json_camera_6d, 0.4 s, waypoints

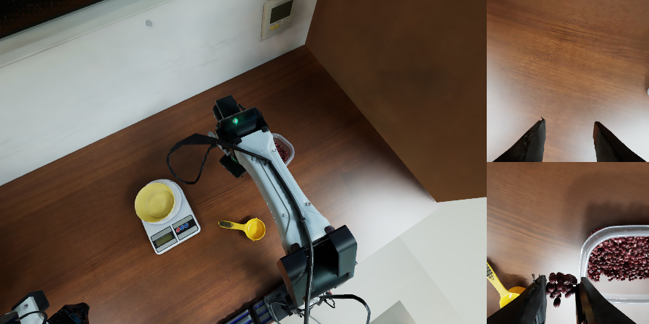R -5 10 611, -1 28 96, 69 -70 21, 21. L -381 346 477, -23 7 97, 71 -67 21, 41. Camera 726, 0 -30 -95
{"right": {"position": [-0.005, 0.010, 0.611], "rotation": [-0.726, -0.661, 0.189, 0.688, -0.695, 0.209], "gripper": 0.021}, "left": {"position": [-0.381, 0.346, 0.477], "rotation": [-0.664, -0.740, -0.107, 0.711, -0.670, 0.214], "gripper": 0.041}}

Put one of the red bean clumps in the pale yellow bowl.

{"right": {"position": [-0.154, 0.065, 0.599], "rotation": [-0.801, -0.595, 0.072, 0.593, -0.769, 0.238], "gripper": 0.019}, "left": {"position": [-0.381, 0.346, 0.476], "rotation": [-0.664, -0.740, -0.107, 0.711, -0.670, 0.214], "gripper": 0.041}}
